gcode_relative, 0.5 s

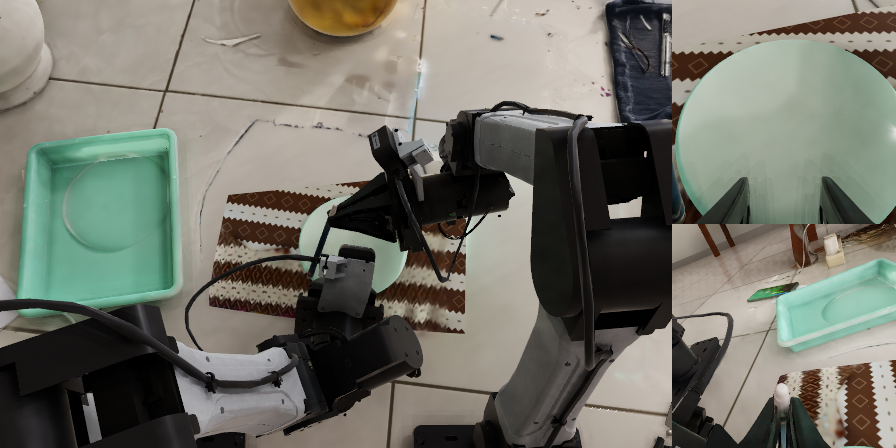R 261 -12 134, -14 98 -13, 93 9 -34, 7. L 215 -20 35, 82 -11 -56, -14 -99 -2, 34. Camera 3 1 718, 39 -1 -92, -1 -100 1

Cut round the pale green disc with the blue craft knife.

T1 G91 G1 X0.4 Y-0.7 Z0.9 A0.0 B-0.6 C-0.1 S0.0
T2 G91 G1 X0.3 Y0.4 Z1.4 A-0.3 B-0.2 C0.2 S34.8
